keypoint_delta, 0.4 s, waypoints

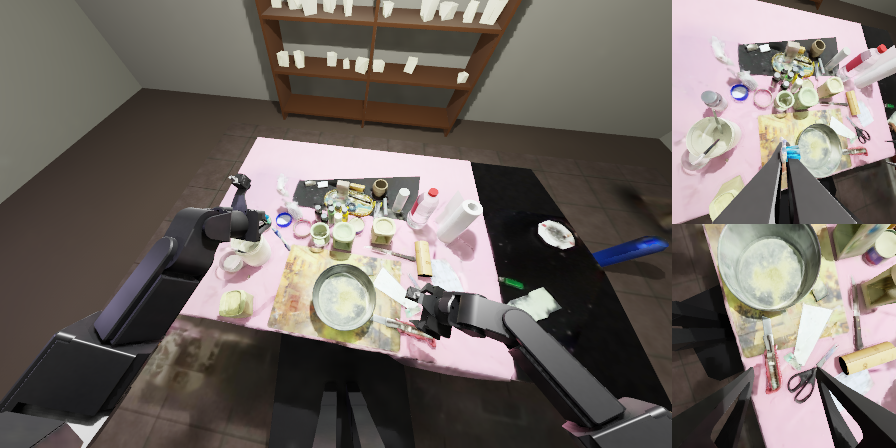R 225 599 71, -33 93 17, 41 -3 91, 71. L -176 443 255, 36 80 48, 93 -25 -28, 4. Base. Camera 776, 0 87 50, 100 0 0

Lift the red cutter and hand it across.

R517567468571516458563519471 L429487500446504528453494522 B500500500
